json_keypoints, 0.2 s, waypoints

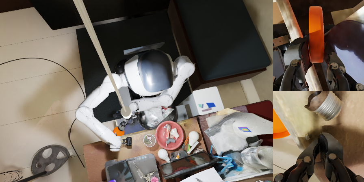R 399 -341 21, 3 -4 -100, 98 -20 3, 0. L 285 -292 -26, 65 -65 -39, -28 28 -92, 20. Camera 379 -169 1550, -25 5 -97, 21 98 0
{"right": {"points": [396.3, -335.8, 141.1, 389.7, -339.0, 20.9, 409.2, -343.1, 21.6]}, "left": {"points": [206.7, -213.3, 20.8, 279.1, -286.1, -44.4, 290.0, -297.2, -8.0]}}

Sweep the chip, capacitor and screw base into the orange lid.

{"right": {"points": [396.1, -335.5, 132.7, 389.4, -338.8, 12.5, 408.9, -342.9, 13.2]}, "left": {"points": [211.3, -215.3, 20.6, 287.9, -288.3, -37.2, 294.4, -294.5, -16.2]}}
